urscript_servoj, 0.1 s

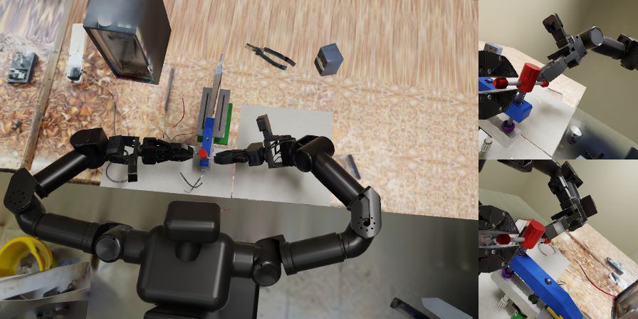R joints 51 -113 -57 -119 -127 39 33, 331 -33 206, -13 93 -35, 65 -19 -74, 16. L joints 67 96 57 -122 18 -40 -17, 338 72 202, 14 -97 -19, -48 10 -87, 16. Camera -20 -146 1445, 28 3 -96, 13 -99 0
servoj([0.8906, -1.9768, -0.9896, -2.0804, -2.2127, 0.6874, 0.5678]) # right
rq_move(217) # right
servoj([1.1620, 1.6828, 0.9934, -2.1279, 0.3122, -0.6981, -0.3033]) # left
rq_move(217) # left

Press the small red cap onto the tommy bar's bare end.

servoj([0.9107, -2.0077, -0.9747, -2.0357, -2.2670, 0.7156, 0.5966]) # right
rq_move(255) # right
servoj([1.1620, 1.6828, 0.9934, -2.1284, 0.3130, -0.6981, -0.3021]) # left
rq_move(255) # left
